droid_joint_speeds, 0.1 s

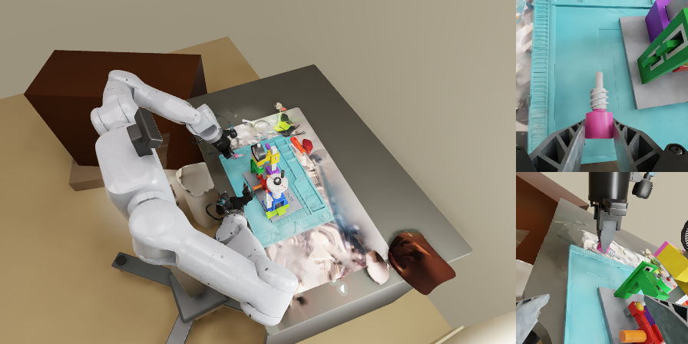R joints -13 -37 -48 -123 23 -10 -29, 273 32 101, 39 86 -31, 85 -21 48, 81. L joints 77 -19 -50 -130 -113 35 57, 336 199 67, 39 -12 -91, -10 -99 9, 21. Camera 68 -577 1118, 26 51 -82, 89 -45 0

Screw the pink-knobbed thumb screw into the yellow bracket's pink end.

[0.00, 0.00, 0.00, 0.00, 0.00, 0.00, 0.00, 0.00, -0.15, 0.14, -0.06, 0.22, 0.52, 0.67, -1.00, 0.93]
